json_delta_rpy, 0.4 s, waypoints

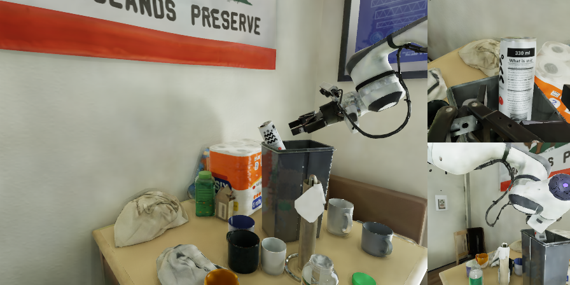R 763 -167 411, 72 55 -42, 65 -75 12, 88. Camera 260 569 538, 77 -60 -20, -61 -79 0

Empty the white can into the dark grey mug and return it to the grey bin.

{"arm": {"position": {"x": 37.0, "y": 24.3, "z": -37.7}, "rotation": {"roll": 0.2, "pitch": -0.1, "yaw": 1.0}}}
